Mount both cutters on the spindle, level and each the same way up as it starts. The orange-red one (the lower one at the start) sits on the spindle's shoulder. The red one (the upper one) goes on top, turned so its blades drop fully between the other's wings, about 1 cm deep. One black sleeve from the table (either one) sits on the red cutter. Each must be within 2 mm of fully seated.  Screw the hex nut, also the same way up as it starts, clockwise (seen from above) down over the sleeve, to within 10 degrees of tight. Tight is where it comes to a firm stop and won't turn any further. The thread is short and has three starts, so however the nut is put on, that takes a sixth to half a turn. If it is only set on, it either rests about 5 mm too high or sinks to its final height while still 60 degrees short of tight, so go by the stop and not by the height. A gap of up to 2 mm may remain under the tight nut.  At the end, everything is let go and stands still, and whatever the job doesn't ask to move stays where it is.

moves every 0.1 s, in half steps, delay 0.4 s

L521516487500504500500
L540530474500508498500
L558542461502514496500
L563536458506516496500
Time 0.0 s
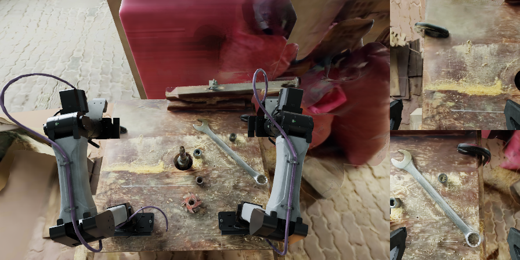C561 R563664345501587550600497504090 L420669347498587550600503499090

L562534462510516497500
L545524477508510496500
L543528478506512496500
L547532479506514494500
L560544469506520494500
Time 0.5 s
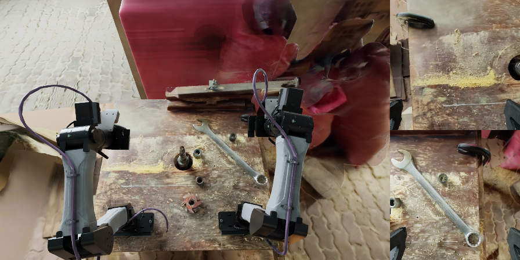C561 R563664345501587550600497504090 L429678340504587548599501490090

L548530475506516494500
L545528477508516494500
L549532477506518492500
L560544467504522492500
L548532475504516492500
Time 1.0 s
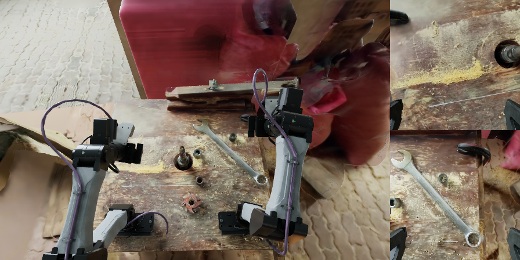C561 R563664345501587550600497504090 L440686334512587549597499477090

L547532477506516492500
L551534477507518490500
L560544469505524490500
L545532479504516492500
L547530481505516490500
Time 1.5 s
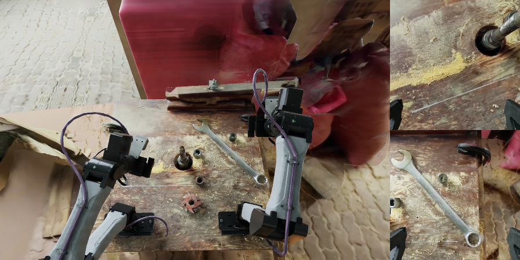C561 R563664345501587550600497504090 L451695327522585547593497463090

L553532479505518490500
L560544471505522490500
L547532479504514492500
L545530483505512490500
L551530483507512490500
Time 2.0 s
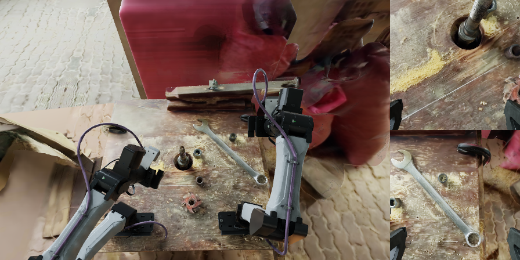C561 R563664345501587550600497504090 L461703321534583544585493448090

L560542473505516490500
L549530481505510490500
L549528487505506490500
L555530485505506490500
L563544478505510490500
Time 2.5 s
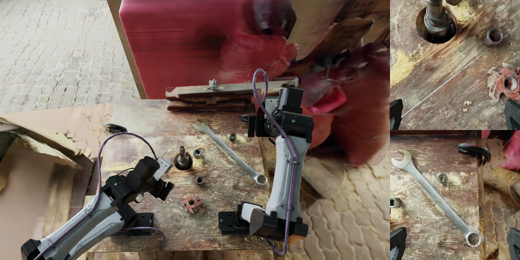C561 R563664345501587550600497504090 L472714314543583537575490435090

L551532483502506492500
L551526489505500490500
L553518491507498488500
L551522487505498490500
L543520492504496492500
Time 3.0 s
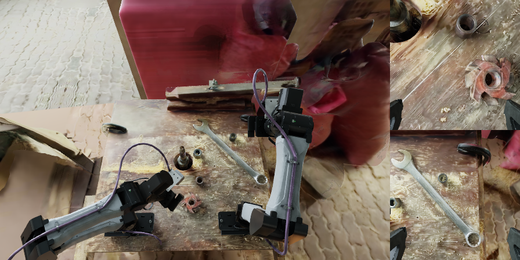C561 R563664345501587550600497504090 L482723306548582530566488426090

L538512498505494490500
L532506500505494490500
L526504500504494492500
L524502499504494494500
L520504499504494496500
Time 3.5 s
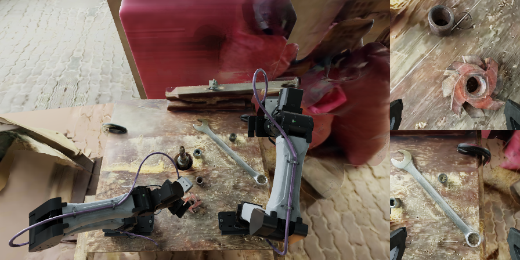C561 R563664345501587550600497504090 L490730302550582528563488424090

L516504499504494496500
L516502501504494496500
L514504501504494496500
L508502502
L504500504
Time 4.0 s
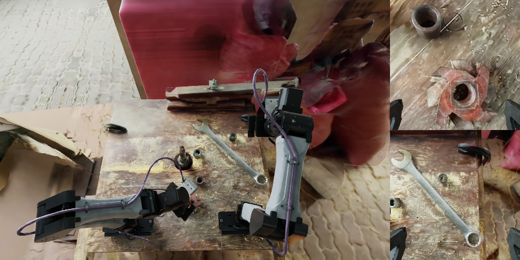C561 R563664345501587550600497504090 L495733300551581529564487424090

L502498506
L500500504
hold
L498502504
L498502504
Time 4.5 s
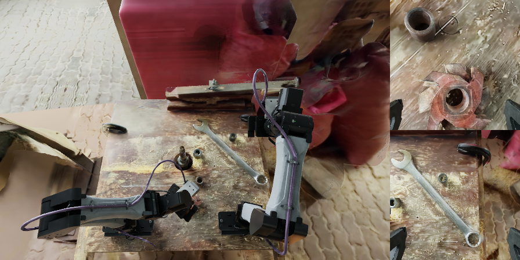C561 R563664345501587550600497504090 L497733299552580530565487425090

hold
hold
hold
hold
hold
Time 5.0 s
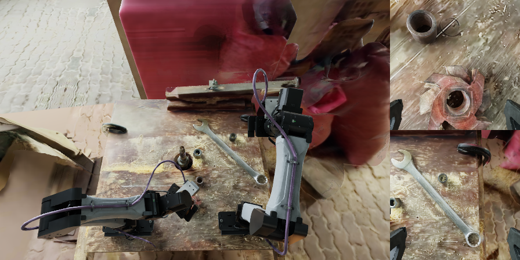C561 R563664345501587550600497504090 L497733300552579532565487425090

L504512500
L508524500
L508534500
L510532501
L512516503500500492500
L516508503503500490500
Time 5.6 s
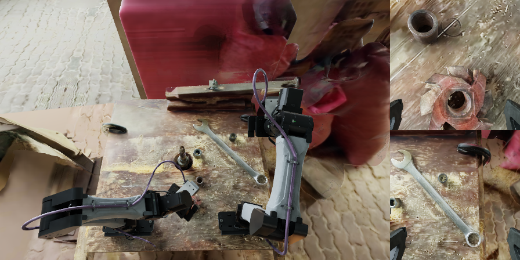C561 R563664345501587550600497504090 L497735300551580532566488426090

L516506503503500490500
L514504501500500494500
L514500497
L514498493
L515500491502500500500
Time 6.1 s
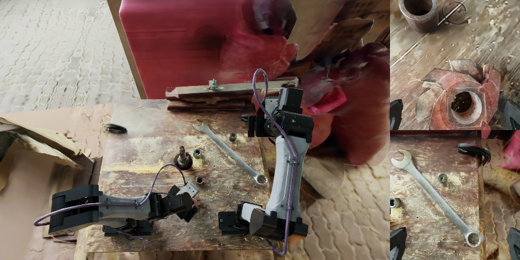C561 R563664345501587550600497504090 L497741300550580532566488426090

L512502493508500506500
L508506494513500513500
L504508498515500517500
L502504506517496517500
L503496510513496511500
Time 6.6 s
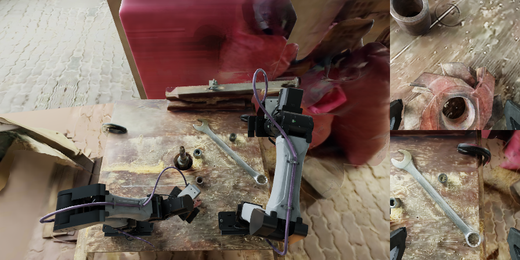C561 R563664345501587550600497504090 L499742299552579533565488425090

L501492512508496504500
L501492510504496502500
L502492508
L504492506
L504492506
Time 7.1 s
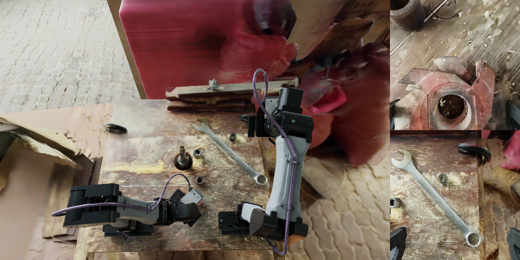C561 R563664345501587550600497504090 L499744298545580539565500424090

L504492504
L502496502
hold
hold
L504496500
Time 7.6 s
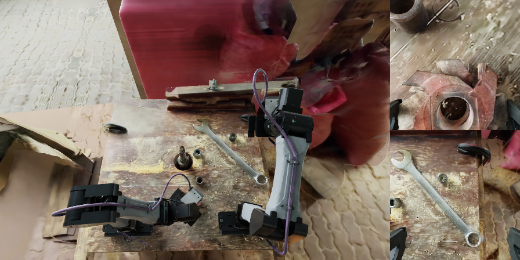C561 R563664345501587550600497504090 L499744299544580540565501424090

L504496500
L502496500
L500498500
hold
hold
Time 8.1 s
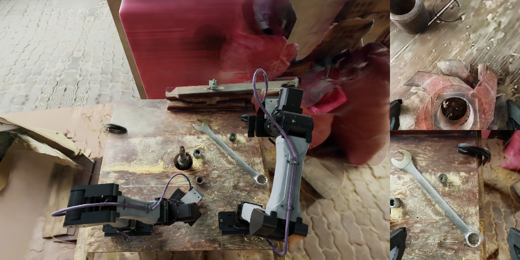C561 R563664345501587550600497504090 L499743299544580540565502424090

hold
hold
R495522512500506500500 L500502500500500500460
R491544523500512500500 L500502500500500500460
R488566535500520500494 L500502500500500500460
R487568543506528500494 L500502500500500500460
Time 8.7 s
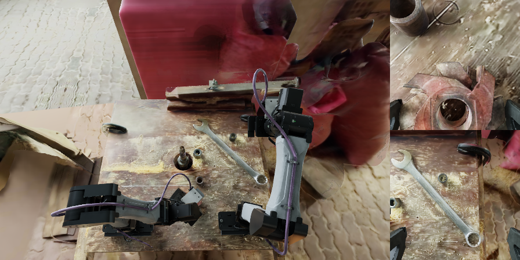C561 R563664345501587550600497504090 L499743299544580540565502424090

R491564550510534499500 L500502500500500500460
R495562552512540499494 L500482502
R497560556514544499494 L498464506
R499556552512542499500 L498452508
R499558552510544499495 L509426515
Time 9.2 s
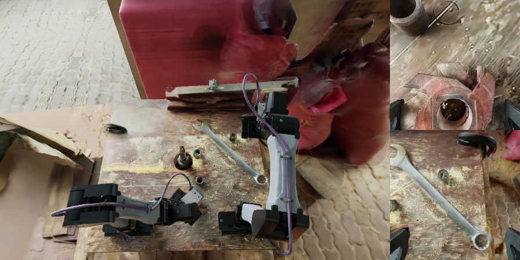C561 R559677348504589545600497497084 L499743299544580540566502425086

R499556548510544499495 L521404519502502492490
R499558546510544499500 L523390523503504490490
R499562544510544499494 L518390529504506492490
R499564544510544499494 L508396531502508496490
R497564544510544499500 L504400530502508498490
